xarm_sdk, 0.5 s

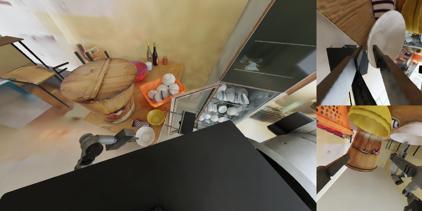R 410 -163 147, 61 79 -10, -77 56 -32, 92. L 365 89 54, 10 -50 -86, 14 -85 51, 21. Base. Head -16 54. Camera 142 -18 701, 57 -16 -80, -29 -96 -1
right.set_servo_cartesian([410.3, -162.6, 147.4, -106.9, 70.6, -53.7])
right.set_gripper_position(847)
left.set_servo_cartesian([364.6, 88.6, 54.0, 149.3, -0.6, 10.1])
left.set_gripper_position(192)
base.move(0.0, 0.0, 0.0)
head.move(-16.3, 53.6)

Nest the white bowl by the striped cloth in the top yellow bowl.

right.set_servo_cartesian([410.3, -162.6, 147.4, -106.6, 70.6, -53.5])
right.set_gripper_position(850)
left.set_servo_cartesian([363.8, 88.2, 54.6, 149.8, -0.3, 9.9])
left.set_gripper_position(0)
head.move(-16.2, 53.5)
